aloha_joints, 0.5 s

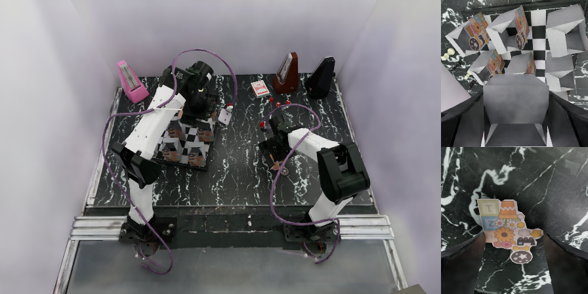R joints 19 98 56 -35 -2 -5, 285 -207 21, 22 9 -97, 41 -91 0, 72. L joints -32 116 134 -93 4 78, 356 104 253, 19 -21 -96, -91 33 -25, 62. Camera -157 -3 956, 48 3 -88, 0 -100 -3
[-0.563, 2.020, 2.341, -1.615, 0.075, 1.363, 0.70, 0.338, 1.704, 0.975, -0.602, -0.026, -0.087, 0.81]

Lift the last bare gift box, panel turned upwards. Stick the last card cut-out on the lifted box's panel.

[-0.852, 2.035, 2.247, -1.598, -0.193, 1.211, 0.66, 0.336, 1.697, 0.980, -0.600, -0.030, -0.088, 0.77]
